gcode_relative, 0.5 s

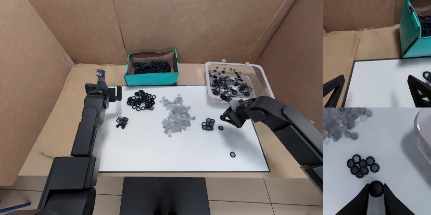R 468 -255 81, 26 28 -92, 73 -68 0, 22. L 614 282 105, 84 12 -52, 3 -98 -17, 99. Base. Camera 218 26 605, 50 -1 -87, -1 -100 0

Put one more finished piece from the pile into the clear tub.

T1 G91 G1 X85.7 Y-67.4 Z42.0 A3.5 B-4.1 C-24.1 S17.3
T2 G91 G1 X0.0 Y0.0 Z0.0 A0.0 B0.0 C0.0 S99.7
